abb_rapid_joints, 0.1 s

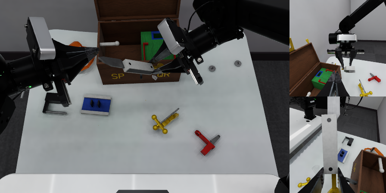R joints 20 112 82 -54 -65 -92, 308 -34 203, -27 87 -41, 94 33 10, 22. L joints -12 73 28 45 56 8, 290 89 295, 36 -93 -2, -93 -35 -9, 0. Camera 5 2 691, 43 -2 -90, -5 -100 0
T_ROB_R: MoveAbsJ [19.8,112.4,81.9,-53.7,-65.0,-91.7], vmax, fine, tool0;
T_ROB_R: g_MoveTo 21.6;
T_ROB_L: MoveAbsJ [-11.6,72.8,28.2,44.9,55.6,7.6], vmax, fine, tool0;
T_ROB_L: g_MoveTo 0.0;

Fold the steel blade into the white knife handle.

T_ROB_R: MoveAbsJ [19.7,112.2,82.0,-54.1,-65.8,-91.7], vmax, fine, tool0;
T_ROB_R: g_MoveTo 10.0;
